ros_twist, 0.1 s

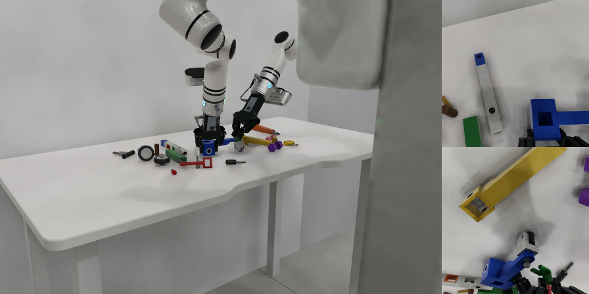R 341 1 64, -4 66 -75, -100 -6 1, 12. L 393 66 26, 40 -24 -88, -45 -89 4, 36. Camera -465 763 318, 73 -63 -26, -65 -76 0

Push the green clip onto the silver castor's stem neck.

right_twist: {linear: {x: 0.017, y: -0.018, z: -0.002}, angular: {x: 0.00, y: 0.00, z: 0.00}}
right_gripper: {position: 0.000}
left_twist: {linear: {x: 0.000, y: 0.000, z: 0.000}, angular: {x: 0.00, y: 0.00, z: 0.00}}
left_gripper: {position: 0.000}
